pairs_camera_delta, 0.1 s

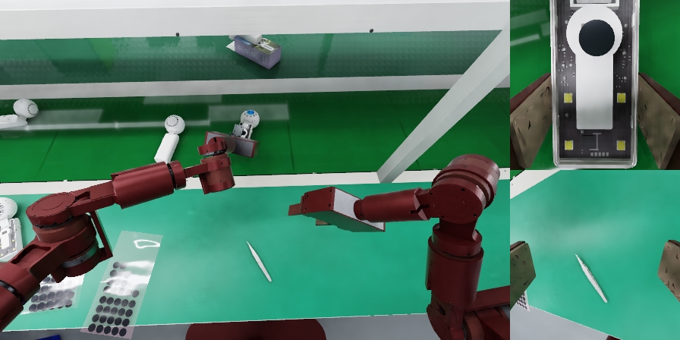R 119 103 551, -49 22 84, 85 35 40, 74. L -46 -91 794, 17 -16 97, 96 23 -13, 44. Base. Head 0 60. Camera 675, 0 -50 -87

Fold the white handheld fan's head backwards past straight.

R: position x=+0 y=+0 z=+0 rotation rx=-0.1 ry=+0.0 rz=-0.1 grip=+1 | L: grip=-41 | base forward=+0 left=+0 turn_left=+0.0
